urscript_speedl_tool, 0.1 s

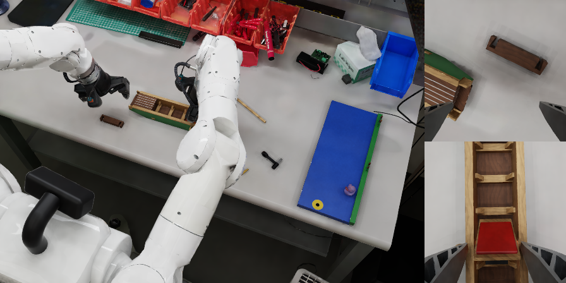R -49 1121 759, -25 96 9, 34 0 94, 50. L -301 1110 807, 19 97 17, -98 20 -4, 82. Camera 1181, 0 86 51, 100 0 0

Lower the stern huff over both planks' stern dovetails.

speedl(in_tool([-0.118, 0.006, -0.071, -0.37, -0.05, -0.04]), a=5) # right
rq_move(103) # right
speedl(in_tool([0.058, 0.011, 0.008, -0.15, 0.08, 0.45]), a=5) # left
rq_move(0) # left
